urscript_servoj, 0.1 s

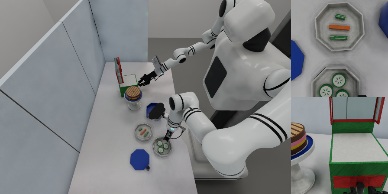R joints -7 103 -117 -86 12 14 16, 417 -255 56, 80 17 -57, 22 -98 1, 28. L joints -51 -89 150 96 119 73 -219, 252 152 45, 0 0 -100, -58 -81 0, 0. Camera 375 431 730, 0 -64 -77, -100 -1 0
servoj([-0.1292, 1.7933, -2.0415, -1.5024, 0.2124, 0.2373, 0.2795]) # right
rq_move(140) # right
servoj([-0.8845, -1.5556, 2.6169, 1.6783, 2.0707, 1.2775, -3.8214]) # left
rq_move(255) # left

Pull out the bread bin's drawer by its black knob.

servoj([-0.1079, 1.8026, -2.0372, -1.4773, 0.2128, 0.2317, 0.2796]) # right
rq_move(141) # right
